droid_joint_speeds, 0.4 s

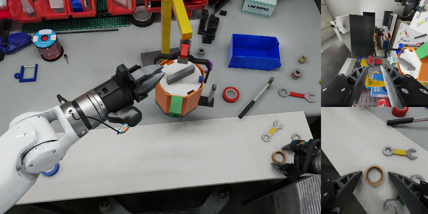R joints -50 28 28 -119 62 20 41, 317 -352 14, 36 36 -86, 71 -70 0, 60. L joints -68 -16 54 -124 -21 -17 -3, 445 23 375, 52 -85 -1, -1 0 -100, 27. Camera 94 51 899, 44 -4 -90, -8 -100 0

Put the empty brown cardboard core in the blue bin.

[0.00, 0.00, 0.00, 0.00, 0.00, 0.00, 0.00, 0.19, -0.07, 0.17, 0.03, -0.02, 0.04, -0.05, -0.14, 0.66]
